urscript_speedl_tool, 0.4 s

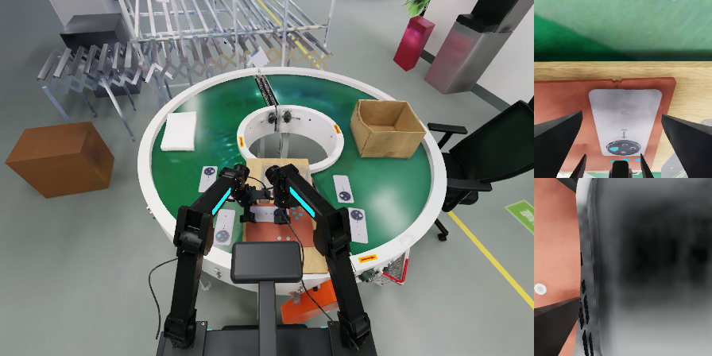R 72 837 516, -1 100 0, -1 0 100, 83. L -29 841 529, 42 91 1, -2 -1 100, 83. Camera 922, 2 76 64, 100 -2 0

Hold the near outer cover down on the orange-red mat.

speedl(in_tool([0.000, 0.000, 0.001, 0.00, 0.00, 0.00]), a=5) # right
rq_move(0) # right
speedl(in_tool([0.001, 0.005, 0.018, 0.00, 0.00, 0.00]), a=5) # left
rq_move(0) # left
